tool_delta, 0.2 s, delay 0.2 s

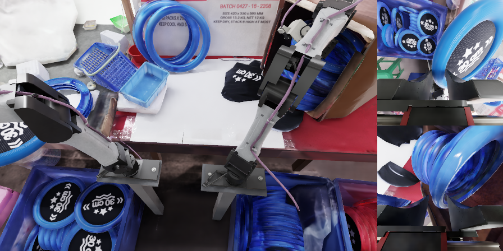R 438 525 597, 20 88 44, 62 -46 63, 51. L -567 508 217, -37 90 24, -9 -29 95, 36. Camera 762, -2 84 54, 100 3 0

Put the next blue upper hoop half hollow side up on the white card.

R500500500500500500499 L455370551509488459464
